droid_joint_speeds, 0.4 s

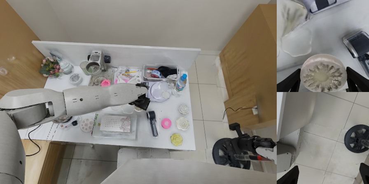R joints -10 -88 77 112 -79 -20 -18, 204 -452 135, 15 4 -99, 29 -96 1, 89. L joints 49 35 -95 -94 120 40 -58, 418 52 132, 0 0 -100, -39 -92 0, 65. Torso joints -87. Base. Head 0 66. Camera 160 60 936, 40 0 -92, 1 -100 1

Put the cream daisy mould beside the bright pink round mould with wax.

[0.00, 0.00, 0.00, 0.00, 0.00, 0.00, 0.00, 0.00, 0.08, -0.31, -0.13, 0.19, 0.03, 0.00, -0.01, 0.72, 0.000, 0.000, 0.000, 0.000, 0.00, 0.00]
